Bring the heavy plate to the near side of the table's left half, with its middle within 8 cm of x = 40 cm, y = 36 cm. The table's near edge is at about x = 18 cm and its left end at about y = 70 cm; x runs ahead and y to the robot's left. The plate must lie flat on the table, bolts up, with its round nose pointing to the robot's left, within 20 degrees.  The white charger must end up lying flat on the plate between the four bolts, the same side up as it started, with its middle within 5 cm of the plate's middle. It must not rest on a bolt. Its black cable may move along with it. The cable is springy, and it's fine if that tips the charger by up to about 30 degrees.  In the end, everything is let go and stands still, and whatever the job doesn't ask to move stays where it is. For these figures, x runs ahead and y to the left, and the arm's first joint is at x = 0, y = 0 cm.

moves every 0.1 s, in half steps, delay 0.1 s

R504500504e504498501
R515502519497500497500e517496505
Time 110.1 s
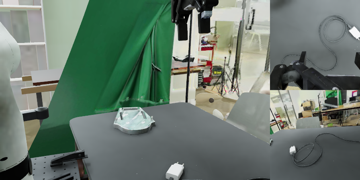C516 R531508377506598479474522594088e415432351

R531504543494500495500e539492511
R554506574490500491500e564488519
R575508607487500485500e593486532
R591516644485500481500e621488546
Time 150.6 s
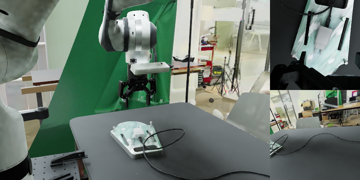C516 R503578467500600499410499457088e492457362

hold
hold
hold
hold
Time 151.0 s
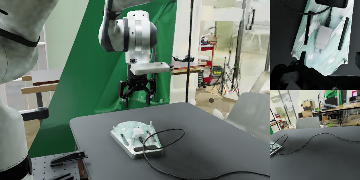C516 R503578467500600500410500457088e492457362

hold
hold
hold
hold
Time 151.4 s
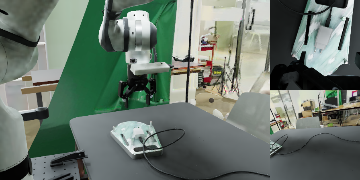C516 R503578467500600500410500457088e492457362

hold
hold
hold
hold
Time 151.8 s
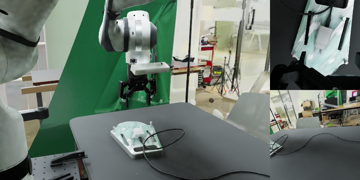C516 R503578467500600500410500457088e492457362

done
